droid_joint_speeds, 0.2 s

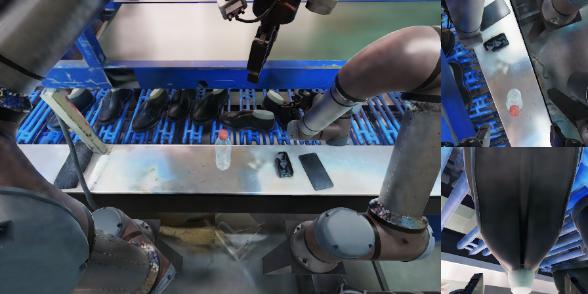R joints -90 -125 -126 28 120 -24, 610 -293 78, 63 51 -58, -63 78 0, 87. L joints -130 -90 -68 -114 95 -109, 281 -76 490, 3 10 -99, -94 35 0, 69. Camera -117 -3 774, 56 1 -83, 1 -100 -1

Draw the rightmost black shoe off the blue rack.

[0.05, -0.04, 0.07, -0.01, -0.03, 0.04, 0.00, 0.00, 0.00, 0.00, 0.00, 0.00, 0.00, 0.21]
